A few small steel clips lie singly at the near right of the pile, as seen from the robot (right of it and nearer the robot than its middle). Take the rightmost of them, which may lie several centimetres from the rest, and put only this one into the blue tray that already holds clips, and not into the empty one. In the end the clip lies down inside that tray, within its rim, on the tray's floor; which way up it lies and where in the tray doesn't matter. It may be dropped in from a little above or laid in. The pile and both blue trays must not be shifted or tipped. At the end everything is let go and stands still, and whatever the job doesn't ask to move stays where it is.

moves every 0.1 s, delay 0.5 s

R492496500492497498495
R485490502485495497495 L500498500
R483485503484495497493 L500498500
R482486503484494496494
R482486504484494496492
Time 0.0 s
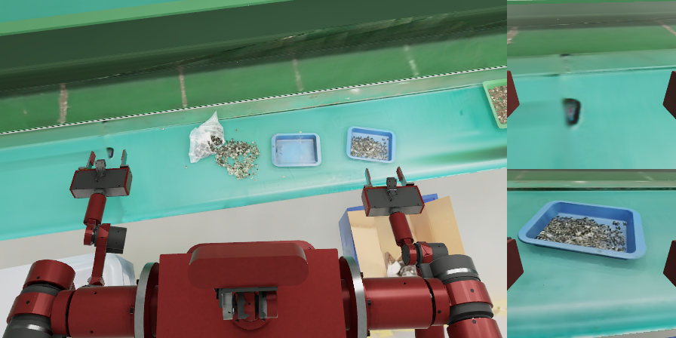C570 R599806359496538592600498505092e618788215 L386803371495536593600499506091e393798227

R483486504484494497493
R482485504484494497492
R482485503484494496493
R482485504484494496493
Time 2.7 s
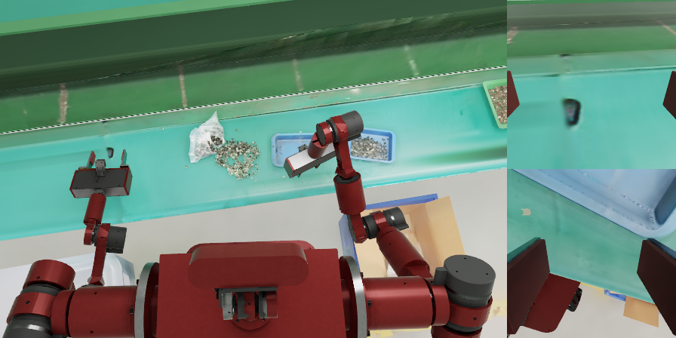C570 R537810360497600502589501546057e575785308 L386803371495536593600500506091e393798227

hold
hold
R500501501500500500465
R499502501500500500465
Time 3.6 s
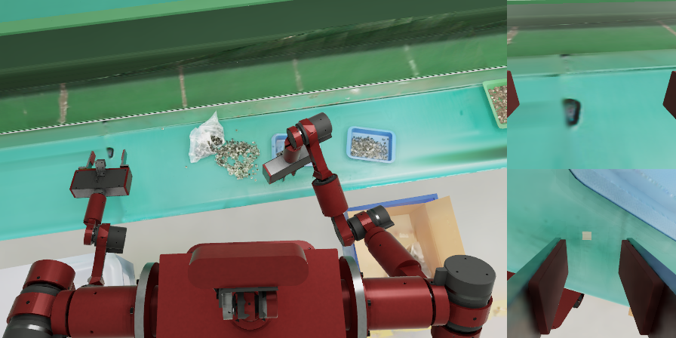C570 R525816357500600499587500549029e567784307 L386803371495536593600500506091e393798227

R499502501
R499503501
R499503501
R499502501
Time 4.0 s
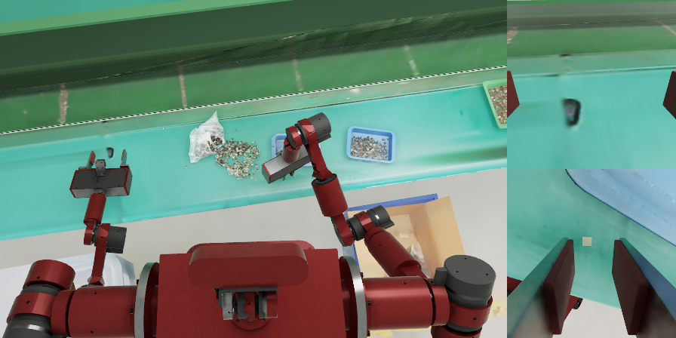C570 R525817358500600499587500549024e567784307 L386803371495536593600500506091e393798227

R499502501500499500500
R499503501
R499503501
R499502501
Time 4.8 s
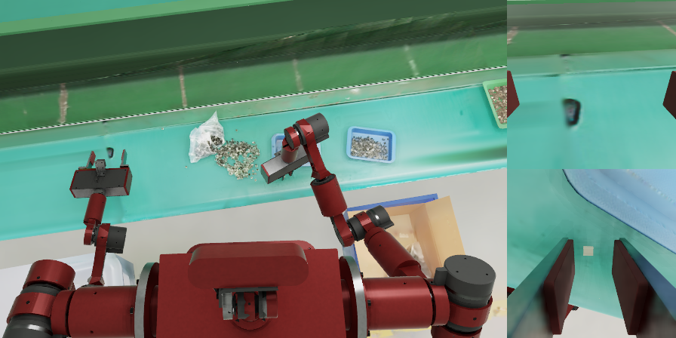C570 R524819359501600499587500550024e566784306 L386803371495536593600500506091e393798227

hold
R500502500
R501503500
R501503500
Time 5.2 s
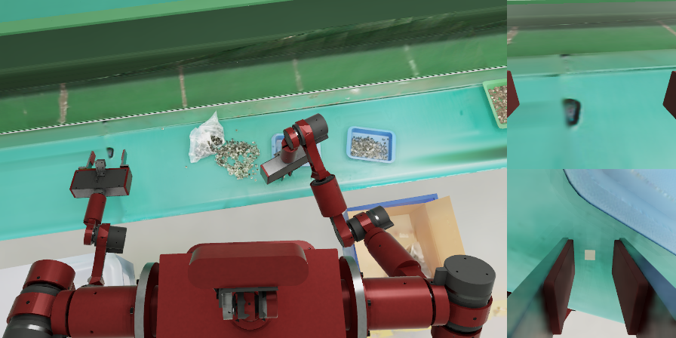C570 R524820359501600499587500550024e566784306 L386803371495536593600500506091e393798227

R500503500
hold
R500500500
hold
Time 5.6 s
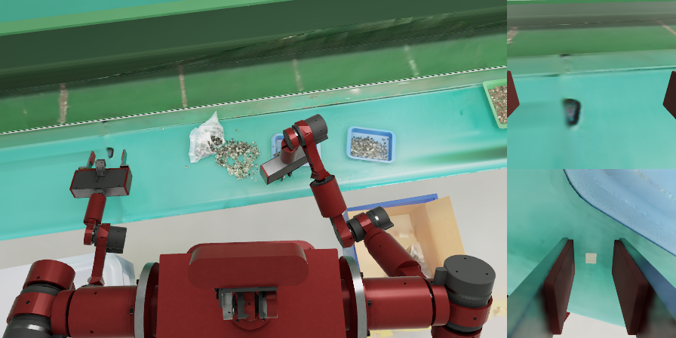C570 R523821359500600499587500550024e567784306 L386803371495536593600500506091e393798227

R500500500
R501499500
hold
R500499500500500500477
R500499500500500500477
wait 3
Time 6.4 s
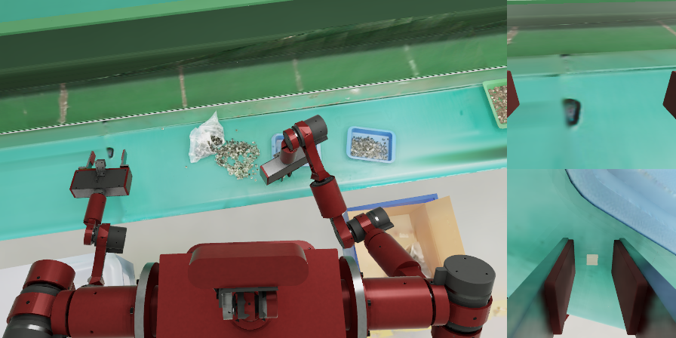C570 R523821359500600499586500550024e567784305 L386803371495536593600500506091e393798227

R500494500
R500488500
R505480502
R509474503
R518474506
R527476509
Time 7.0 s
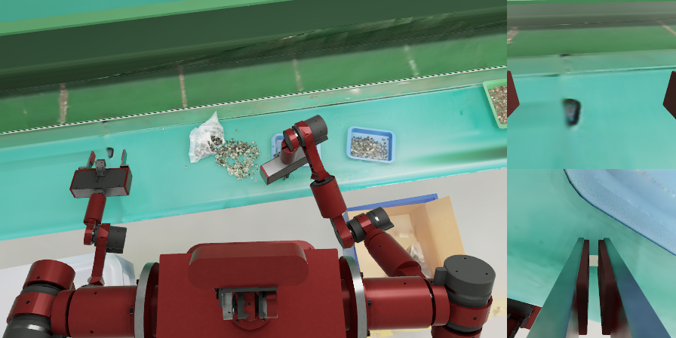C570 R524821358500600499586500550005e567784306 L386803371495536593600500506091e393798227

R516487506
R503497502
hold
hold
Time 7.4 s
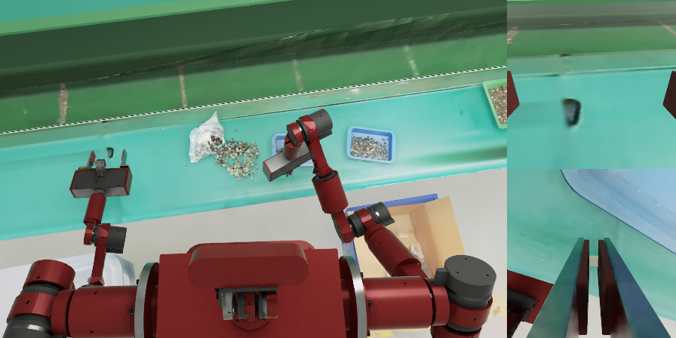C570 R527812359500600499586500550005e567782309 L386803371495536593600500506091e393798227

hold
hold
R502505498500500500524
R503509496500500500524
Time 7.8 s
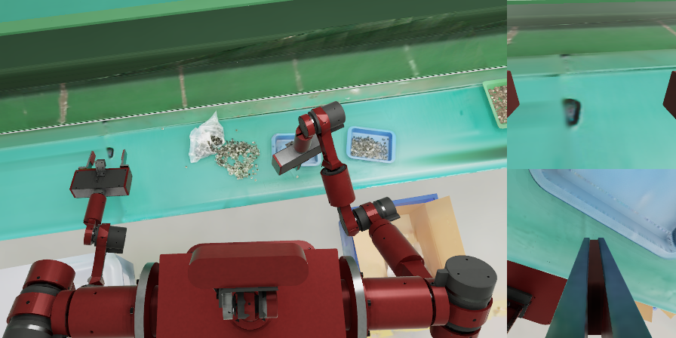C570 R532807362500600499587500550000e570781313 L386803371495536593600500506091e393798227

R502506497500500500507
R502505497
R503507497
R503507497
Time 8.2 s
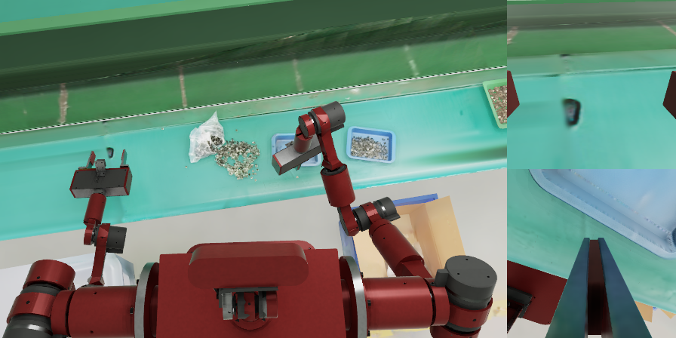C570 R532808361500600499587500550009e570781313 L386803371495536593600500506091e393798227

R502507497
R502506497
R502505497
R501505498
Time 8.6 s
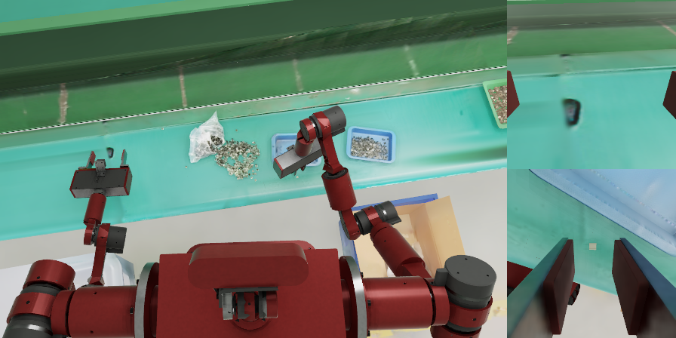C570 R533811360500600499587500550024e571783311 L386803371495536593600500506091e393798227

R501504499
R501503499
R501503499
R501504499
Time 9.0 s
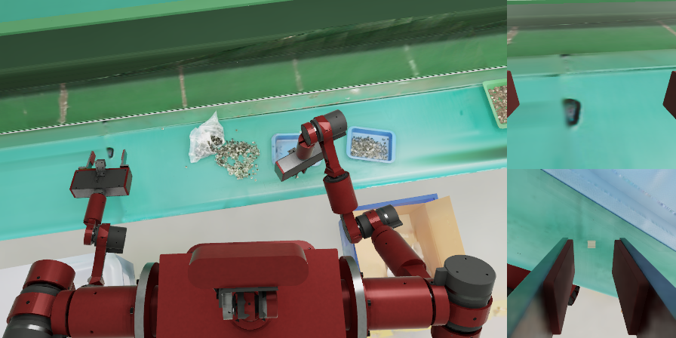C570 R534813359500600499587500550024e573784308 L386803371495536593600500506091e393798227

R500504499
R500503499
R501502499
R501502500
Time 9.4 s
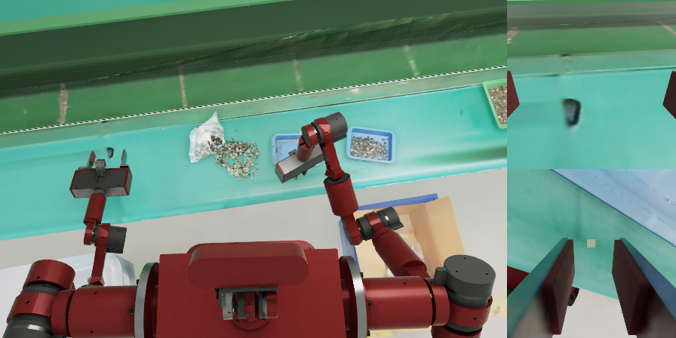C570 R535815358500600499587500550024e573785307 L386803371495536593600500506091e393798227

R500503500
R500503500
R500503500
R500503500
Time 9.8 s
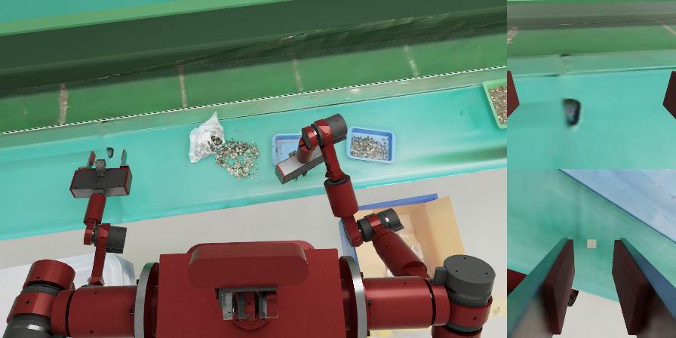C570 R535816357500600499587500550024e574786306 L386803371495536593600500506091e393798227

R500503500
R500503500
R500503500
R501502500
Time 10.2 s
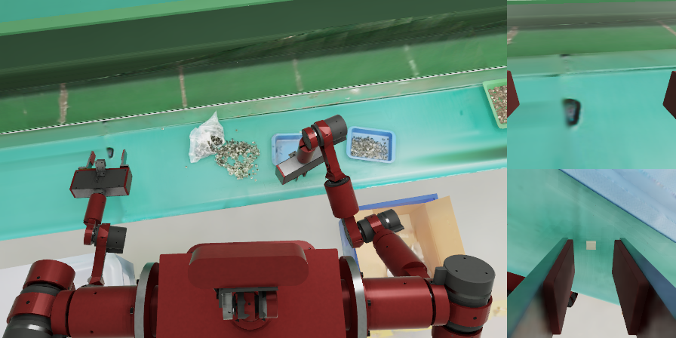C570 R535817358500600499587500550024e574786306 L386803371495536593600500506091e393798227

hold
hold
hold
hold
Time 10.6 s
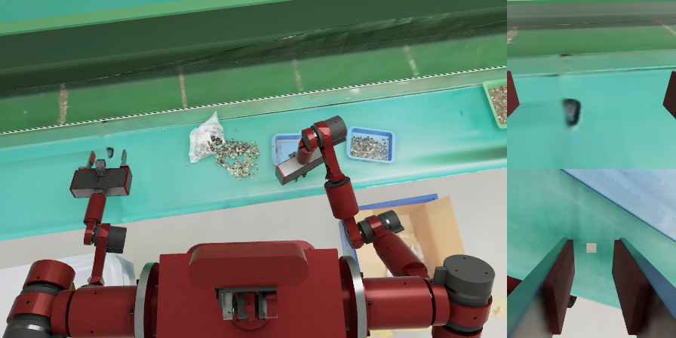C570 R535819358500600499587500550024e574787305 L386803371495536593600500506091e393798227

R499501501
R498502501
R498502501
R499502501
R499502500
R499502500
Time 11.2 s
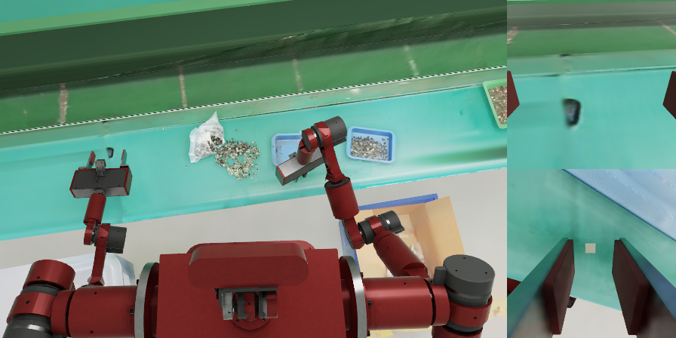C570 R535819358500600499587500550024e574787305 L386803371495536593600500506091e393798227

R500503500
R500503500
R500502500
R500501500
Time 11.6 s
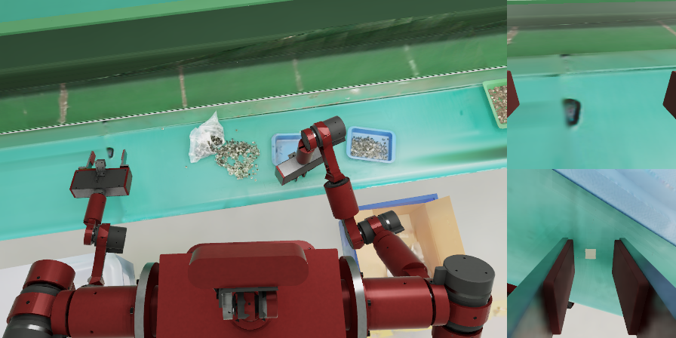C570 R535820358500600499586500550024e574787305 L386803371495536593600500506091e393798227

R500502500
R500503500
R500500500
R500500500
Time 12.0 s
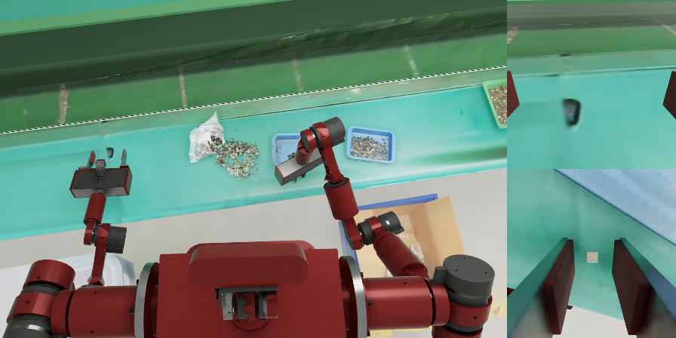C570 R534821358500600499586500550024e574787305 L386803371495536593600500506091e393798227

R500500500
R500499500
R501498499
hold
hold
R500501500500500500489
R500501500500500500489
R500501500500500500483
R500500500500500500485
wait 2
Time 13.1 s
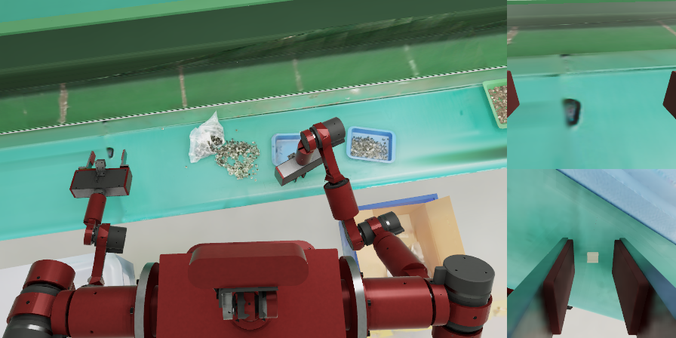C570 R534821358500600499586500550021e574787304 L386803371495536593600500506091e393798227

hold
hold
hold
hold
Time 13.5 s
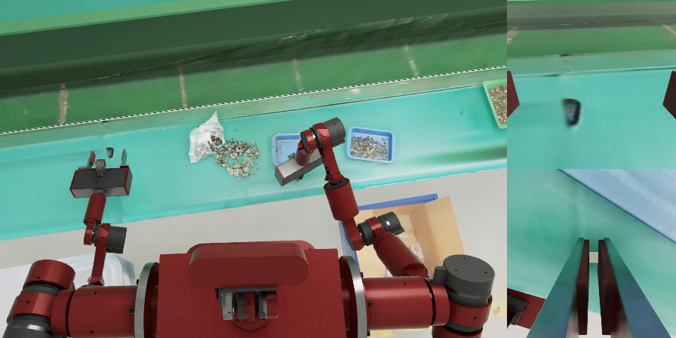C570 R535821358500600499586500550006e574787304 L386803371495536593600500506091e393798227

hold
R500494500
R500488500
R504480503
R509474504
R518475508
R525476511
R516487507
R504497502
hold
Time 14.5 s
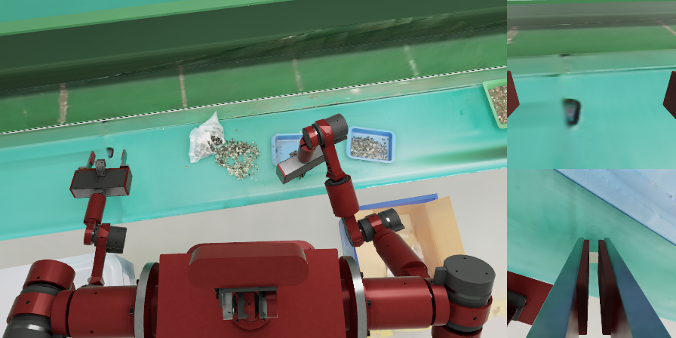C570 R536815358500600499586500550006e575786307 L386803371495536593600500506091e393798227

hold
R516504512500506500496e509499504
R559512539499520499496e532496513
R607517560499534499496e556490521
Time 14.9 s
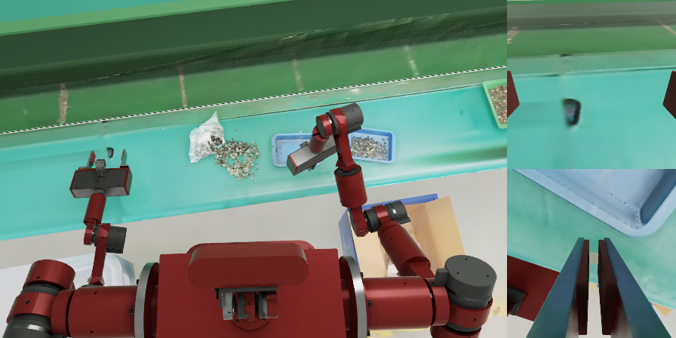C570 R543807362500600499587500550006e578783313 L386803371495536593600500506091e393798227

R634515562500541499496e569485521
R630508548501538500496e564483516
R588502527501525500496e543487509
R534500508500509500496e517494503
R506499501
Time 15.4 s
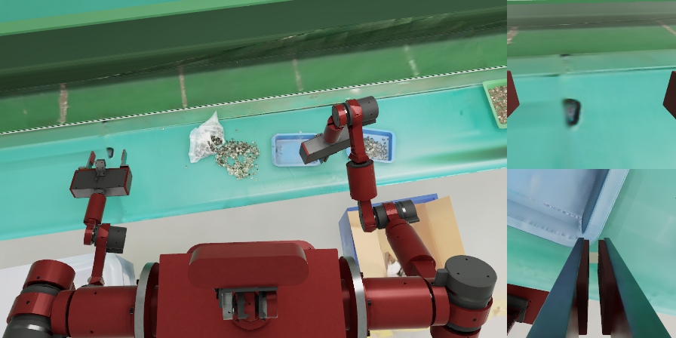C570 R560811373500600498595500531005e586782316 L386803371495536593600500506091e393798227

hold
hold
hold
R500506500
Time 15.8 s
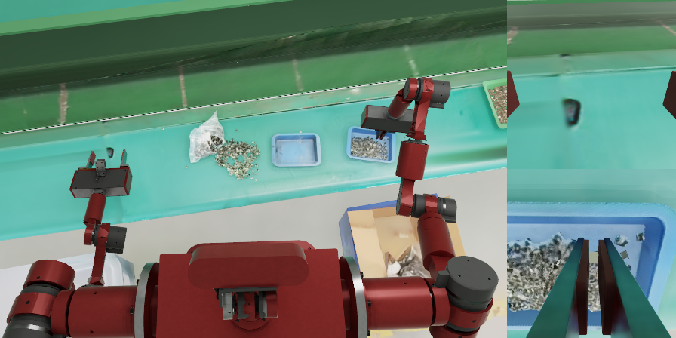C570 R603814392500600499599500486006e608776323 L386803371495536593600500506091e393798227

R500511501
R500513500
R500512500
R500507500500500500514
R500502500500500500509
hold
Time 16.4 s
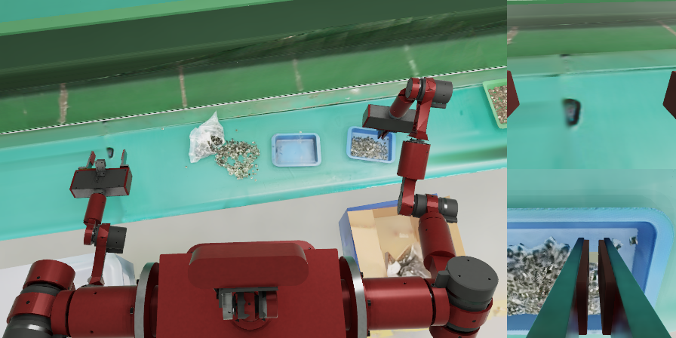C570 R604815392500600499599500486006e609776323 L386803371495536593600500506091e393798227

hold
hold
hold
hold
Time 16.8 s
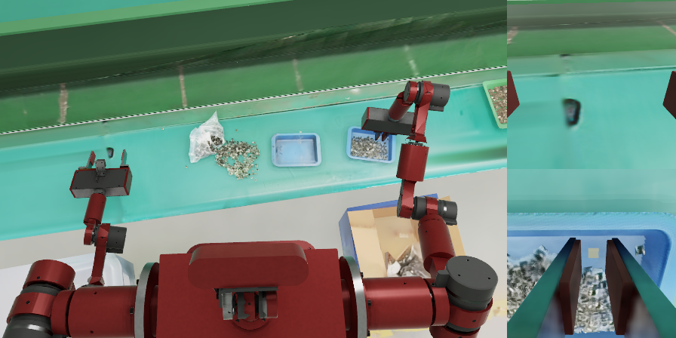C570 R604819392500600499599500486016e609777322 L386803371495536593600500506091e393798227

R500492499
R500484500
R499474497500500500525
R499467492500500500525
R498468485501500500525
R497470480501500500520
R498484488
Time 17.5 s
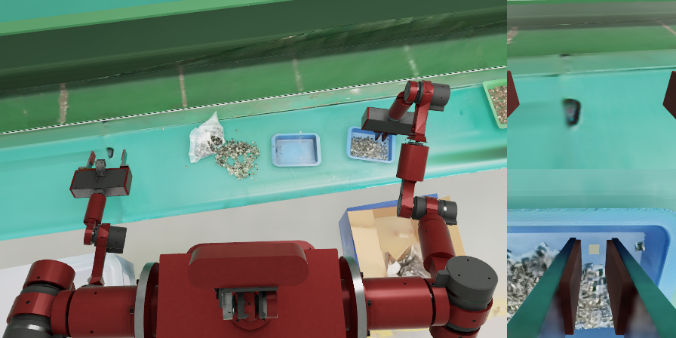C570 R603818392500600499599500486015e609777322 L386803371495536593600500506091e393798227

R500497497
hold
hold
hold
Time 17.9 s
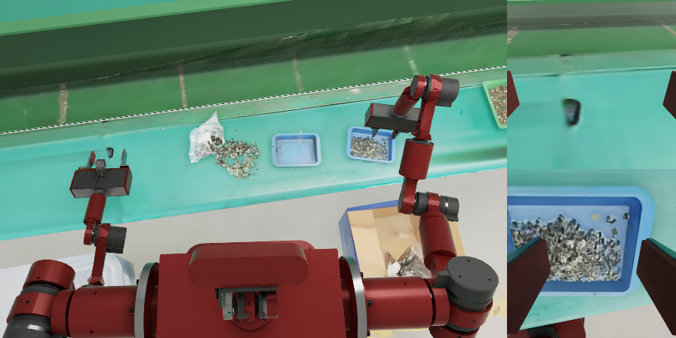C570 R602804387500600500599500487058e609775324 L386803371495536593600500506091e393798227

hold
hold
hold
hold
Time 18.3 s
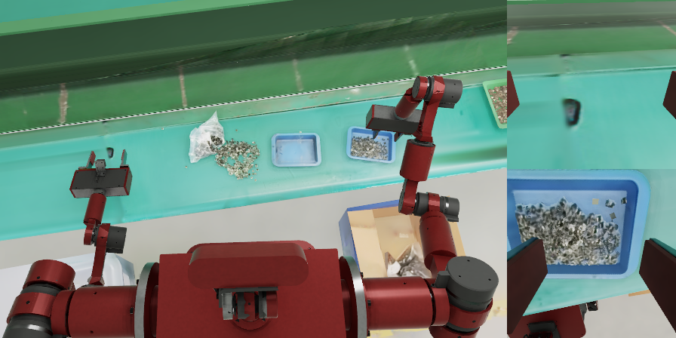C570 R602801385500600499599500487060e609775324 L386803371495536593600500506091e393798227

hold
hold
hold
hold
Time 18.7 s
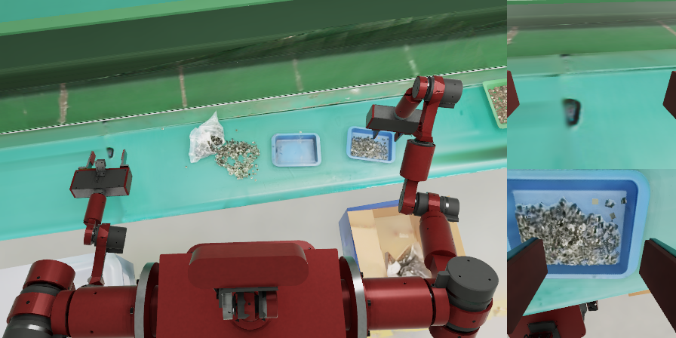C570 R602801385500600499599500487060e609775324 L386803371495536593600500506091e393798227

hold
hold
hold
hold
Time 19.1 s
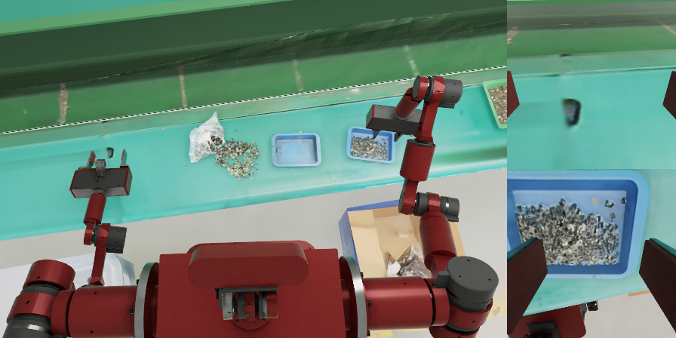C570 R602801385500600499599500487060e609775324 L386803371495536593600500506091e393798227

done
